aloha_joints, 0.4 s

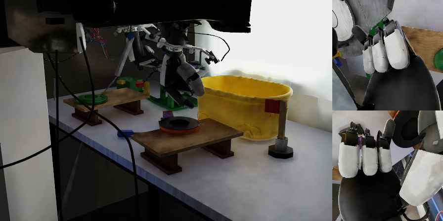R joints -3 -78 50 -2 -66 -97, 327 -108 135, -23 -68 -69, -13 -68 72, 46, tips 33 109 76, 35 38 82, 22 77 10, 38 76 -3, 52 74 -17. L joints 4 -47 68 -7 76 -100, 488 220 188, 92 -16 -35, -35 4 -94, 24, tips 33 -93 73, 34 -43 75, 21 -71 12, 36 -70 -1, 51 -70 -13. Camera -400 -886 438, 60 74 -30, 78 -63 0
[0.074, -0.827, 1.191, -0.121, 1.335, -1.741, 0.26, 0.033, -0.093, 0.073, 0.034, -0.043, 0.075, 0.021, -0.071, 0.012, 0.036, -0.070, -0.001, 0.051, -0.070, -0.013, -0.054, -1.364, 0.867, -0.037, -1.156, -1.688, 0.49, 0.033, 0.109, 0.076, 0.035, 0.038, 0.082, 0.022, 0.077, 0.010, 0.038, 0.076, -0.003, 0.052, 0.074, -0.017]

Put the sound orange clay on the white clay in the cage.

[0.074, -0.827, 1.191, -0.121, 1.335, -1.741, 0.32, 0.033, -0.093, 0.073, 0.034, -0.043, 0.075, 0.021, -0.071, 0.012, 0.036, -0.070, -0.001, 0.051, -0.070, -0.013, -0.087, -1.657, 1.045, -0.105, -1.333, -1.615, 0.46, 0.033, 0.110, 0.076, 0.035, 0.038, 0.082, 0.022, 0.077, 0.010, 0.038, 0.076, -0.003, 0.052, 0.074, -0.017]
